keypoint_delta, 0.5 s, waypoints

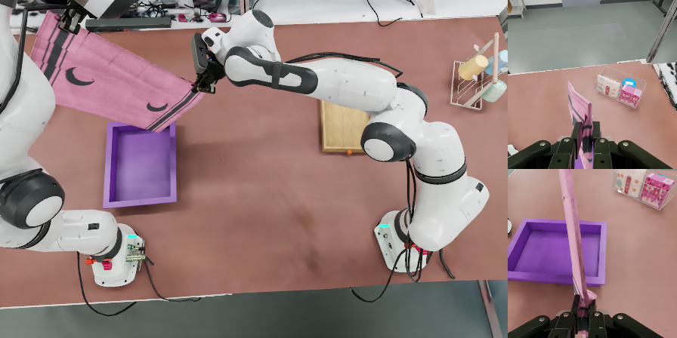R -210 957 616, -67 74 -12, -19 -1 98, 13. L -435 591 553, -73 68 6, 8 -1 100, 13. Camera 1258, -1 95 32, 100 1 0

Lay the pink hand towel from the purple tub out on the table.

R652412549580551528589552503 L522549595569552479571551505
